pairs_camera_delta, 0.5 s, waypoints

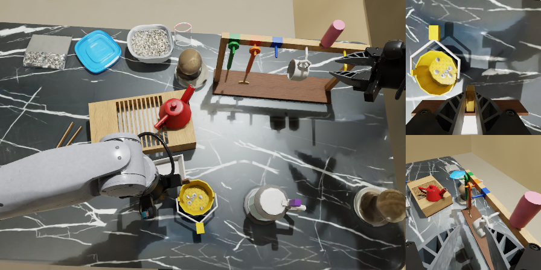R 290 -147 649, -72 -24 65, 52 -81 28, 32. L -104 143 751, 16 38 91, -97 23 8, 10. Camera 854, 4 -30 -95

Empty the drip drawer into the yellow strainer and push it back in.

R: position x=+1 y=+0 z=+0 rotation rx=+0.0 ry=+0.1 rz=+0.1 grip=+1 | L: position x=-29 y=+8 z=+39 rotation rx=+9.1 ry=-11.1 rz=+4.1 grip=-10
